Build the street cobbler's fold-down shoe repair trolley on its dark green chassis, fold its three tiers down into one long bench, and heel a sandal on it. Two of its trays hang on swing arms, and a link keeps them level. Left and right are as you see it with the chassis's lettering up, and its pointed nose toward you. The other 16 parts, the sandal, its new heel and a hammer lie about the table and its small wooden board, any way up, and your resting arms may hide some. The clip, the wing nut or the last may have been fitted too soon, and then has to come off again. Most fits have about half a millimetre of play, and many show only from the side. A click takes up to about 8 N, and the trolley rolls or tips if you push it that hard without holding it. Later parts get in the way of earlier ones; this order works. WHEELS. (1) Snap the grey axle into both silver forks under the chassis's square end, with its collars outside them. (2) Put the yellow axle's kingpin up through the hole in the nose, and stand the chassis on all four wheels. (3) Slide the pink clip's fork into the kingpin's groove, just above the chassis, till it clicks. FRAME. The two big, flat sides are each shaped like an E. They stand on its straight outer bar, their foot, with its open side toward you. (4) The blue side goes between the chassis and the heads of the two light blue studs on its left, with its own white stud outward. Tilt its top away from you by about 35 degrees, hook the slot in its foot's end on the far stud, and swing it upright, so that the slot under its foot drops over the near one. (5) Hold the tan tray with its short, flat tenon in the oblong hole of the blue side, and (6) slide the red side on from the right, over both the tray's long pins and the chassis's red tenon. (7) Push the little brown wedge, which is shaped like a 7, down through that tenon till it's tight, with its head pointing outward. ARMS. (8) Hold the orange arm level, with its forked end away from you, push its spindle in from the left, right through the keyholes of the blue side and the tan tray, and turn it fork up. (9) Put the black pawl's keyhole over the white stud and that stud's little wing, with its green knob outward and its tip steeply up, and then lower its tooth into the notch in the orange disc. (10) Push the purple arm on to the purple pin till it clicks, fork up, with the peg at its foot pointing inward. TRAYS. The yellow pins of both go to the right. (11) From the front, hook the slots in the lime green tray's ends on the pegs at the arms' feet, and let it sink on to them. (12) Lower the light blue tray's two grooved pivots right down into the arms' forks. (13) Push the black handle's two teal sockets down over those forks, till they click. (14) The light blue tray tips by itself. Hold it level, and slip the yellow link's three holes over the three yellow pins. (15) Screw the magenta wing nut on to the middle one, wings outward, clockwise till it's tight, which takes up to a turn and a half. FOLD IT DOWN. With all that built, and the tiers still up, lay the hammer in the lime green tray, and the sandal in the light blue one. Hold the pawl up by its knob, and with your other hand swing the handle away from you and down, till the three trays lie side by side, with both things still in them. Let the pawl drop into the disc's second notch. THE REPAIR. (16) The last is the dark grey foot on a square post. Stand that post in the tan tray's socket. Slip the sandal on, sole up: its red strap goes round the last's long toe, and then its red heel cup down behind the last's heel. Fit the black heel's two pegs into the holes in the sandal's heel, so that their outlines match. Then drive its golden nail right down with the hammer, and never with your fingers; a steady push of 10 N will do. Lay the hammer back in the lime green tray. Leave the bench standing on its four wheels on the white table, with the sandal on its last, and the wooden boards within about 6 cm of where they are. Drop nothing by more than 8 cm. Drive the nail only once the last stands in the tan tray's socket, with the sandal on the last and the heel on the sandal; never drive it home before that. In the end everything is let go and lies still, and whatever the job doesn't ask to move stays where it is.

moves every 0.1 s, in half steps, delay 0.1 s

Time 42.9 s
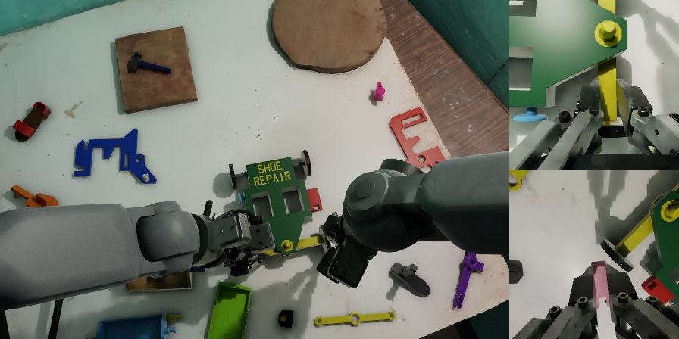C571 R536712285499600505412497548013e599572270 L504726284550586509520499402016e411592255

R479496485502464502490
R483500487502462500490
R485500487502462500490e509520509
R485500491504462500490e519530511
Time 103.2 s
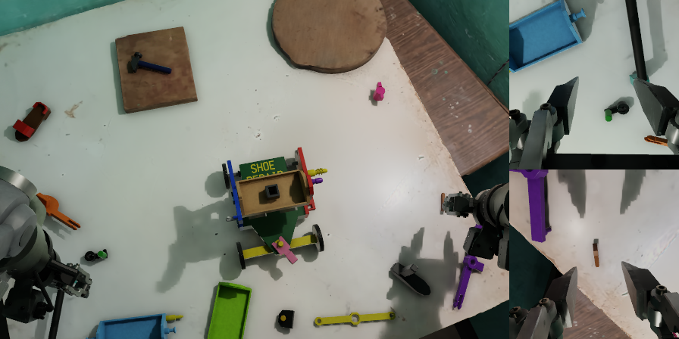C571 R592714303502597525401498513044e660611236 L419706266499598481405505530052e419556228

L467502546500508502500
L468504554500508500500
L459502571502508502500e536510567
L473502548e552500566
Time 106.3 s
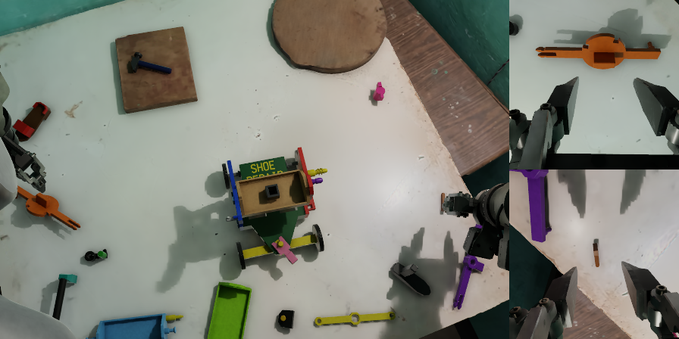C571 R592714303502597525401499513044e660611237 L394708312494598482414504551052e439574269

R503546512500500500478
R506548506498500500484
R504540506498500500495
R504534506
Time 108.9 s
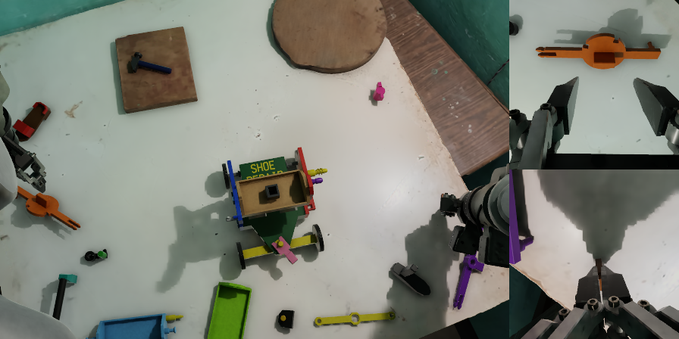C571 R592730307502597525401499512005e657617242 L394708312494598482414504551052e439574269

R478446504491510511496
R465454514487514517496
R457472515481518521496
R455484513479520521496
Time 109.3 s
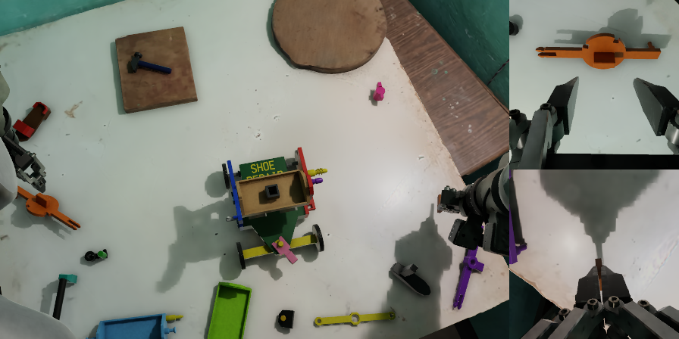C571 R588723305495599517402492519005e657615241 L394708312494598482414504551052e439574269

R457486515481520521496
R455486511479518521496e485518521
R455488509477520520496e485524521
R451490509478520523496
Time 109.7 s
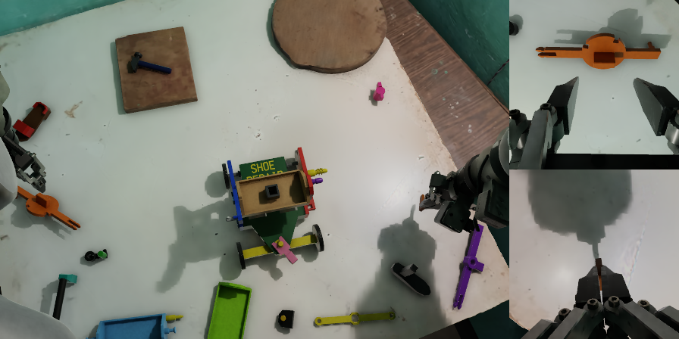C571 R577721305479598499409481537005e654617247 L394708312494598482414504551052e439574269

R453490509478520523496
R455490507476520522496
R455490507477520520496
R455490507477520520496
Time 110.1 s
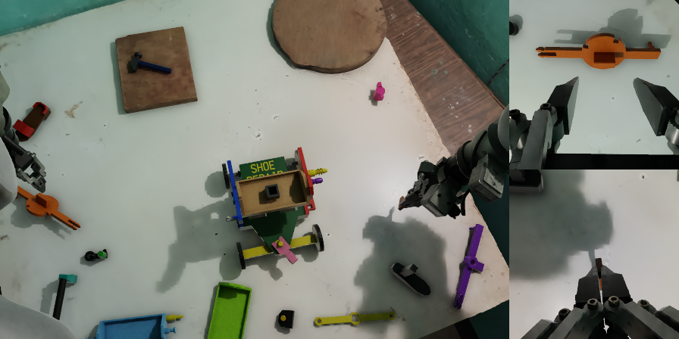C571 R567719305462592486419475554005e651620251 L394708312494598482414504551052e439574269

R454490505478518523496
R455492507478518523496
R454492505476520522496e487540509
R454492505477520520496e487542507
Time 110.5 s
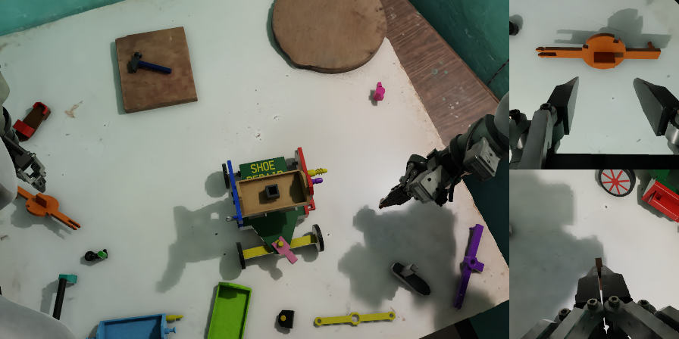C571 R557717305446581478432473568005e648624254 L394708312494598482414504551052e439574269

R452492505476520522496
R452492503476520522496
R454492503476520522496
R454492503476520522496
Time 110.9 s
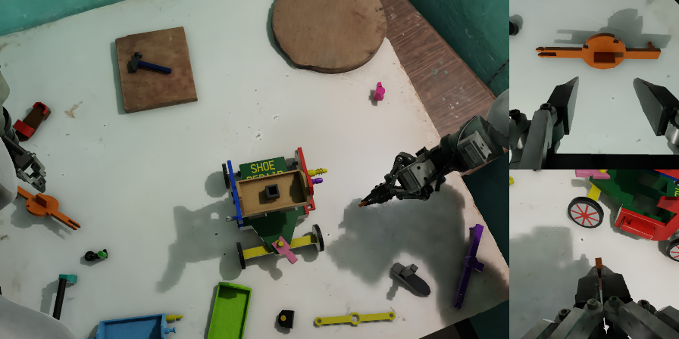C571 R548715305432568474445476580005e646631255 L394708312494598482414504551052e439574269

R454492503476520522496
R452492503476520522496
R452492503476518522496
R456492503477518520496
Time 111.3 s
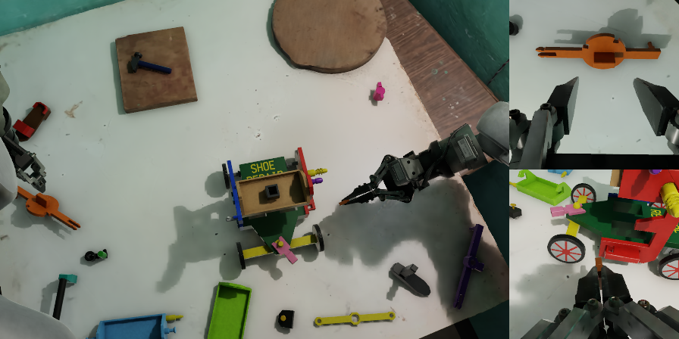C571 R537713305417549474463485592005e643638255 L394708312494598482414504551052e439574269

R464494502481516517496e491542489
R472494502485512515496e495536488
R482492503493506510495
R486494503496506506495
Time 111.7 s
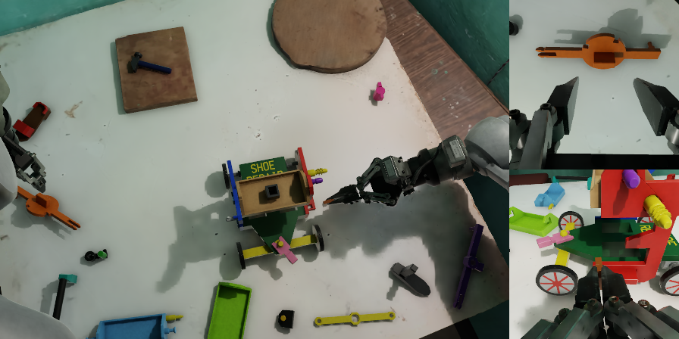C571 R530713305410536477473494596006e641645253 L394708312494598482414504551052e439574269

R484490505493506508495
R484492501491506509495
R484494503491506507495
R486494503493506508495
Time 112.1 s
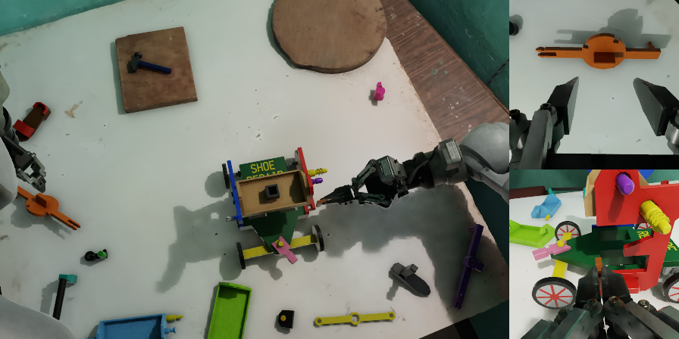C571 R527712305407531479477497597006e641647253 L394708312494598482414504551052e439574269

R484492503493506508495
R490494503496504506495
R496496504
R498494506
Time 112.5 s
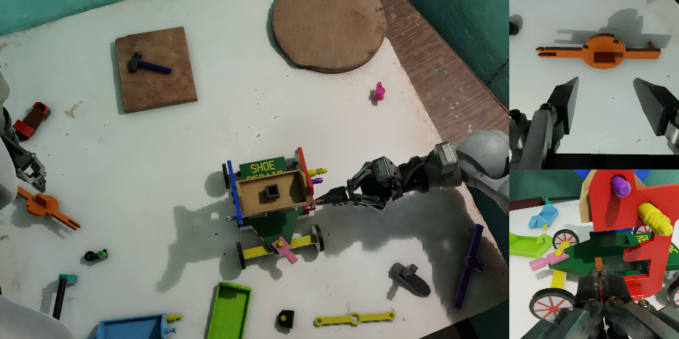C571 R525712305406527481480501598006e640649252 L394708312494598482414504551052e439574269

R498494506
R498494504
R500494504
R500496502
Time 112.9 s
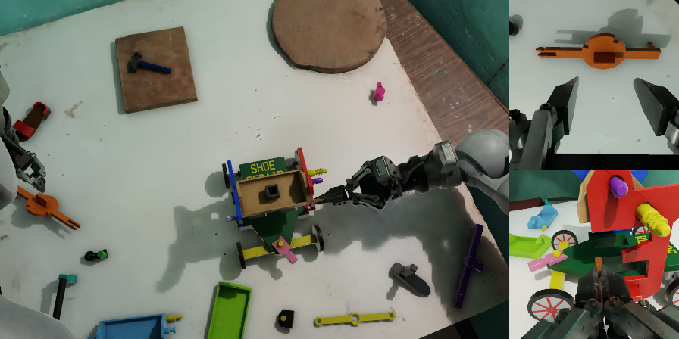C571 R525712305405527481481501598006e640649253 L394708312494598482414504551052e439574269

hold
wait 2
R502504502500502496495
R502510502503502490495
R500510498503500492495
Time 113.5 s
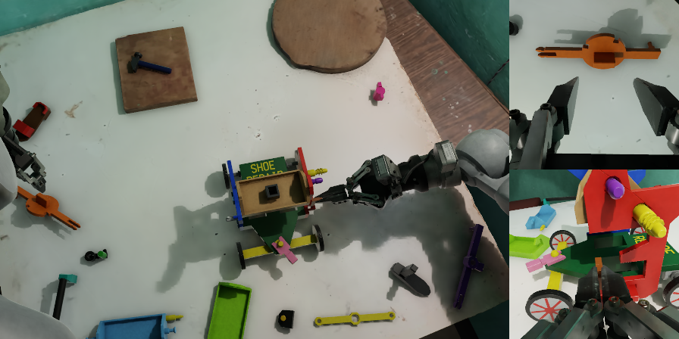C571 R524711305405527482481501598006e640649252 L394708312494598482414504551052e439574269

R498508498
R498510498
R500510498
R500510496
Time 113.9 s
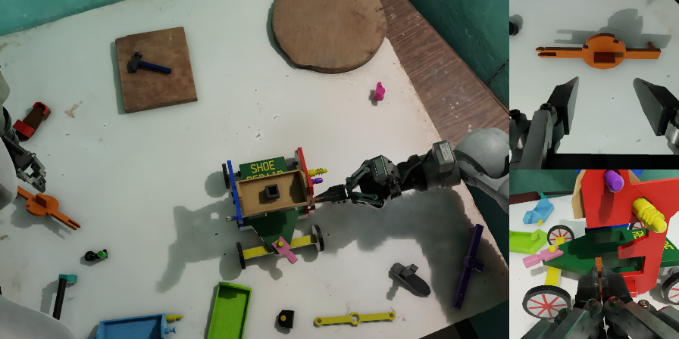C571 R525713306406530482482500598006e640649253 L394708312494598482414504551052e439574269

R500512498
R500512498
R500510496
R500510496
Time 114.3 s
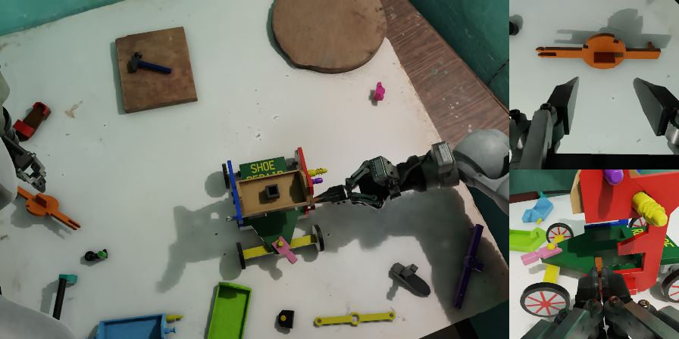C571 R524714306406530483482500598006e640649253 L394708312494598482414504551052e439574269

R500512496
R500512496
R502510496
R502510498
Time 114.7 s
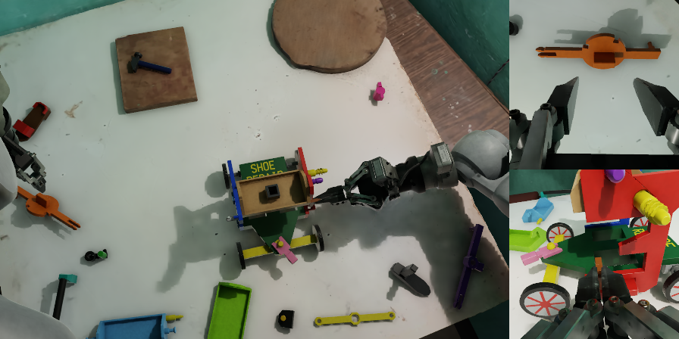C571 R524714306406530482481500598006e639650253 L394708312494598482414504551052e439574269

R502510498
R502508498
R502508496
R502508496
R502508498
R502508498
R502508498
R502508496
R502508496
R502508498
R502514496
R502520496
R502524496
R502516500
R504516500
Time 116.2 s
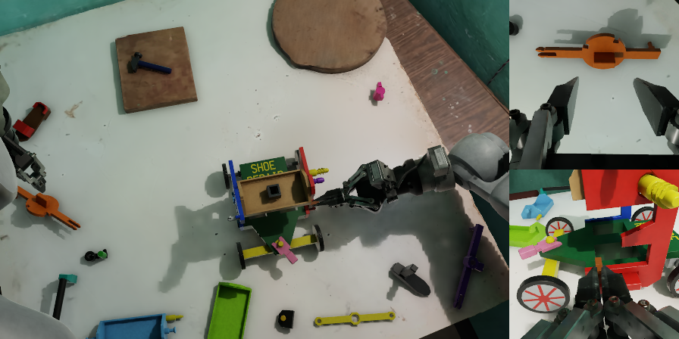C571 R524717305406530482481500598006e639651253 L394708312494598482414504551052e439574269

R504516502
R504516502
R504518500
R504518500
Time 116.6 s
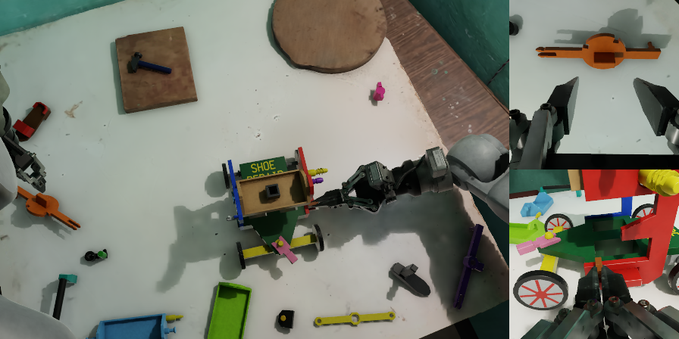C571 R524719305406529482481499598006e638652254 L394708312494598482414504551052e439574269

R504516498
R504512498
R504512498
R504512498
R504512498
R504510498
R504510498
R504510498
R504510498
R504510498
R504510498
R504510498
R502506498498500500495
R500500500500500500495
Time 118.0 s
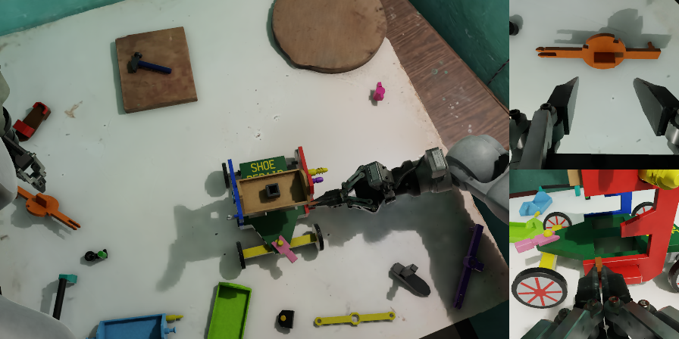C571 R524720306406529482481499598006e637652254 L394708312494598482414504551052e439574269

R500500500500500500517
R500500500500500500517
R500498502500500500515
R498496502500500500506
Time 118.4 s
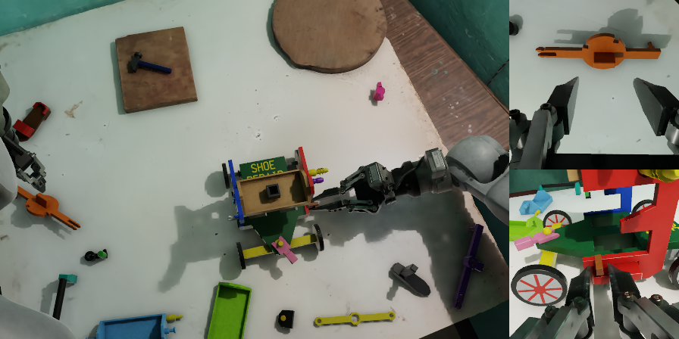C571 R524720305406530482481500598019e637652254 L394708312494598482414504551052e439574269

R498496502
R498496502
R498496502
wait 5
L496526494500500500492
L495548490500500500492
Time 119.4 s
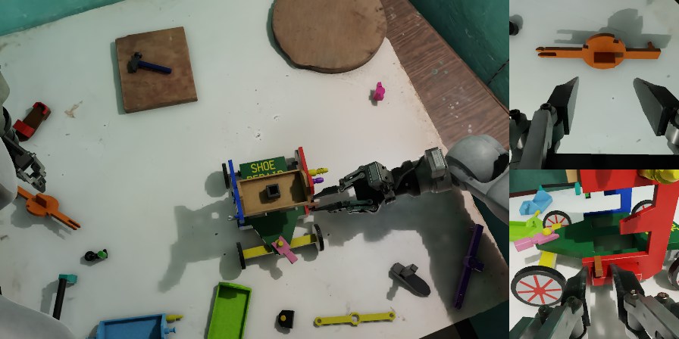C571 R524720306406530482481500598022e637652254 L393708313494598482414504551051e438575269

L497548486498498500494
L499538492
L498532498
L498530494
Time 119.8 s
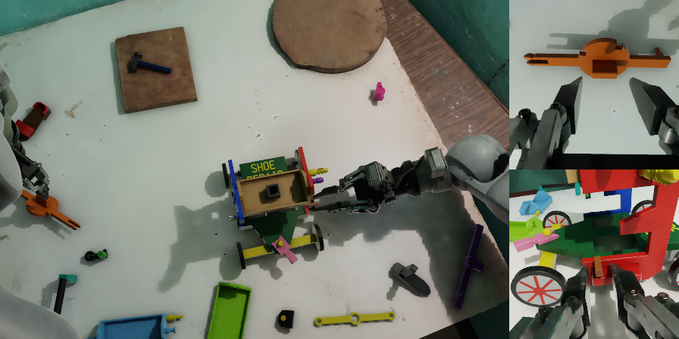C571 R524720306406530482481500598022e637652254 L393716311493598482414504551045e437579271

L498520496
L500516498
L500516500
L500516498
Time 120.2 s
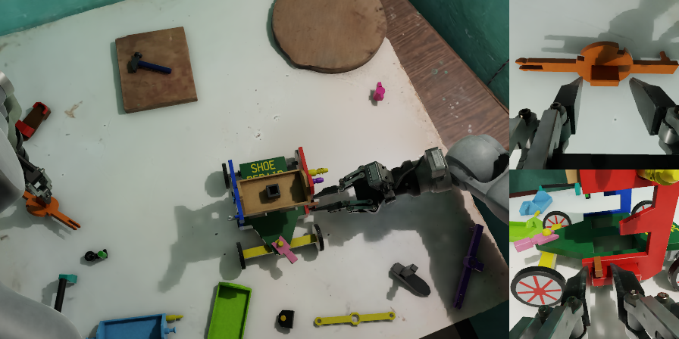C571 R524720306406530482481500598022e637652254 L392720310493598481414504551045e436581272

L500514498
L500514498
L500516498
L500510498
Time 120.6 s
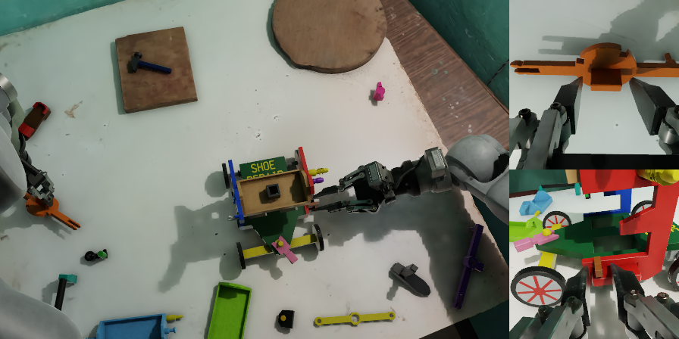C571 R524720306406530482481500598022e637652254 L392723309493598481414504551045e435583272

L500504500500500500460
L500502502500500500460
L500502502500500500466
L502500500500500500473
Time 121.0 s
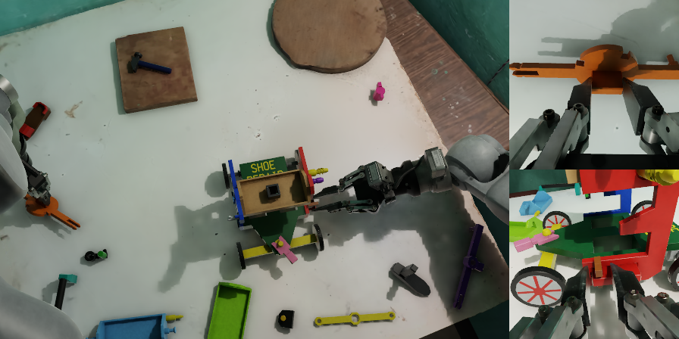C571 R524720306406530482481500598022e637652254 L392724309493598481414504551028e435584273

L502500500500500500473
L502500500500500500473
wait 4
R514496501 L500490500
R528492504 L500480500
R550480507502506498500 L506464500504494498490
R564472508502510496500 L510454499508490497490
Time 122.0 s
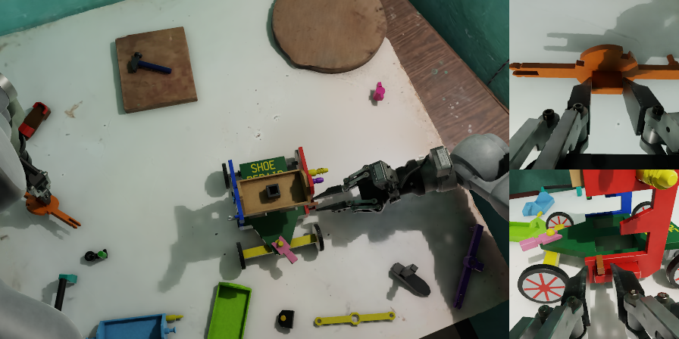C571 R527718306406529482482500598022e639651252 L393722309494598482414504550028e435582272

R554476504502508498500 L508464499506490496490
R529466486502518494538 L517480493510482495490
R514454469505528490538 L531490492519472491490
R515442451505530488529e583452397 L539490489521470489490
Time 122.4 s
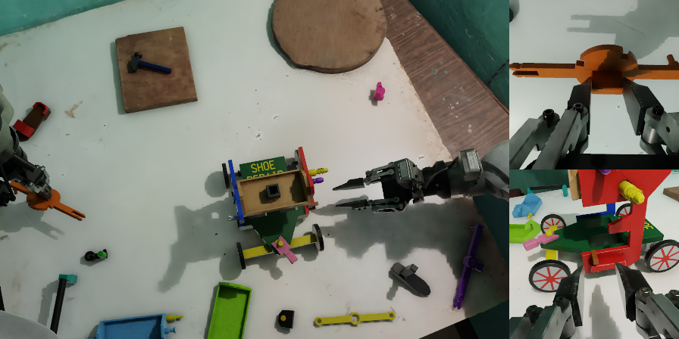C571 R535713307406534495494498600041e649645244 L396716310499599490409503540028e433574266

R514442449505532488510e571456397 L539488489519470487490
R511438451505532490500 L541488489517470487490
R512442449505530490500 L539490489517468489490e481470455
R511442451505532490500 L541490489517468489490e485472457
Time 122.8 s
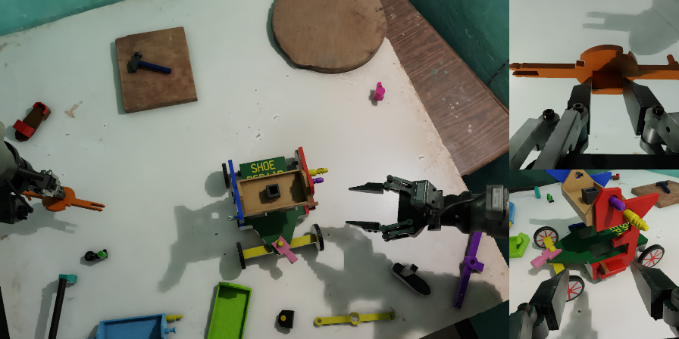C571 R539701300411542520519494598059e663635225 L404714309508600505402507519028e427567255

R510442449505532490500 L539490489515468489490
R503464462502516494500 L539490489511466489490
R496486478 L541490491511466489490
L541490493509466489490
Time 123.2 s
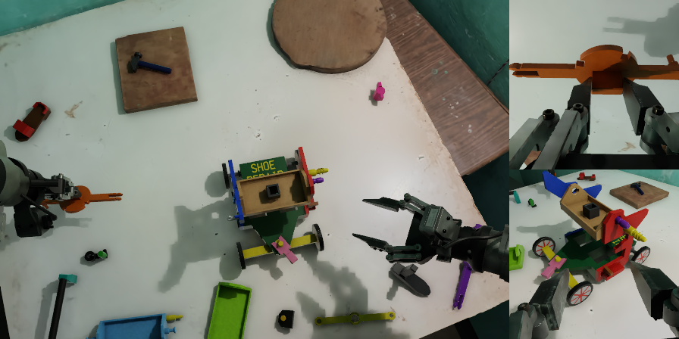C571 R540693293418545535535490593059e668627212 L413712308512598518401513495028e424562247

L541492489507466488490
L541490491507466488490
L543492489505466486490
L541492491501466486490
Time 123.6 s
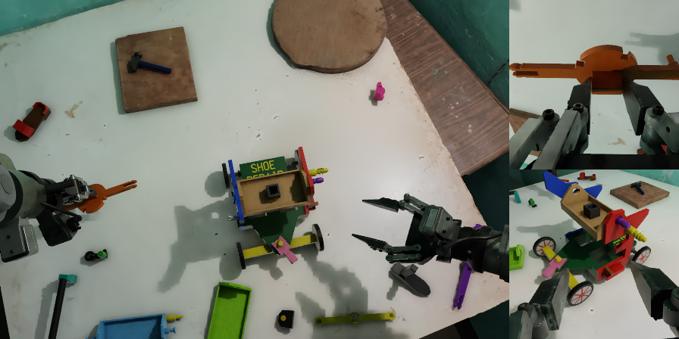C571 R540693293418546535535490593059e668627212 L421710307515595527407523471028e422559242

L541490493499464486490
L540488495499466486490e490494475
L542488495497468486490e488496475
L542490495495468484490
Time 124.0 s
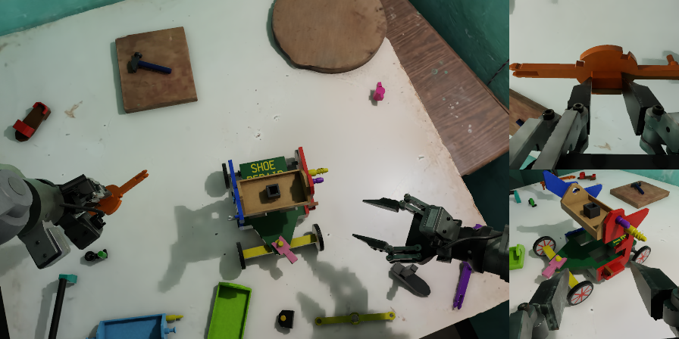C571 R540693293418546535535490593059e668627212 L428708306516594530418530450028e422558238

L542488497495468484490
L540490497493468481490
L542490497493470481490
L540490497491472481490
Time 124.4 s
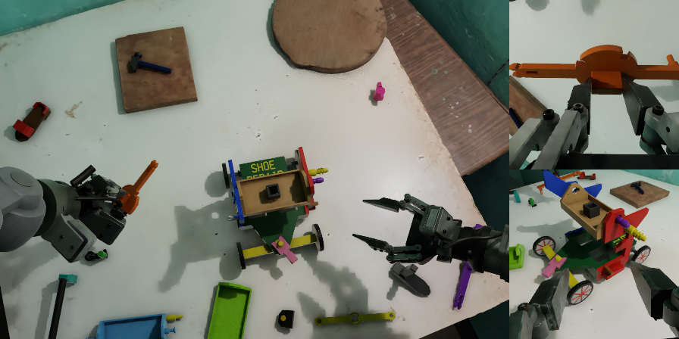C571 R540693293418546535535490593059e668627212 L438706305521593531440537429028e421557235

L540488495489472479490
L540488497488474477490
L540488497488476475490
L536490500488476475490e481516491
